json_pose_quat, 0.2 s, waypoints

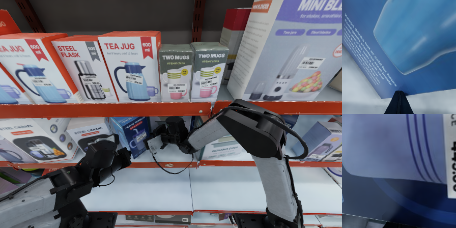R 343 125 394, 42 83 -37, 37 22 90, 0. L 231 202 406, 79 -21 -58, 10 -88 46, 0. Camera -76 12 883, 77 1 -64, 1 -100 -1
{"right": {"position": [0.343, 0.125, 0.394], "rotation": [0.066, 0.283, 0.777, 0.558], "gripper": 0.000}, "left": {"position": [0.231, 0.202, 0.406], "rotation": [0.193, 0.875, 0.151, 0.418], "gripper": 0.000}}

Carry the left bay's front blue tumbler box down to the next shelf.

{"right": {"position": [0.342, 0.132, 0.385], "rotation": [0.072, 0.263, 0.787, 0.554]}, "left": {"position": [0.223, 0.194, 0.399], "rotation": [0.213, 0.880, 0.142, 0.401]}}
